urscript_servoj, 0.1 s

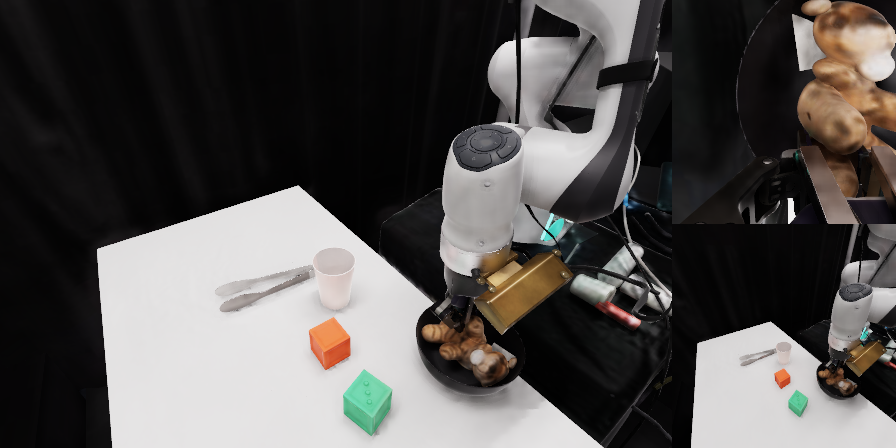R joints 24 8 -2 -158 6 156 107, 310 134 74, -18 -3 -98, 98 1 -18, 25. Camera 690 363 556, -41 -71 -57, -86 51 -3
servoj([0.4247, 0.1471, -0.0343, -2.7515, 0.0971, 2.7258, 1.8626])
rq_move(178)

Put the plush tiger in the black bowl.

servoj([0.4245, 0.1471, -0.0343, -2.7515, 0.0984, 2.7258, 1.8626])
rq_move(97)
